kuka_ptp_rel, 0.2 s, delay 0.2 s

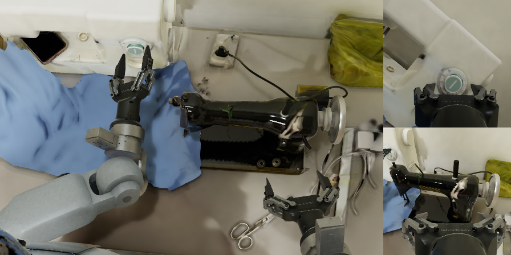R joints -120 73 72 135 19 -33 -37, 301 -354 198, 79 18 -59, 24 -97 2, 102. L joints 56 -74 30 -91 -43 -39 -51, 555 4 182, 100 3 0, 2 -77 63, 76. Camera 45 -173 1190, 32 3 -95, 9 -100 0

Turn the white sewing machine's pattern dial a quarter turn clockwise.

L: PTP_REL {A1 1.92, A2 -1.64, A3 -3.45, A4 0.50, A5 0.68, A6 1.86, A7 2.94}
L: GRIP(76.0)
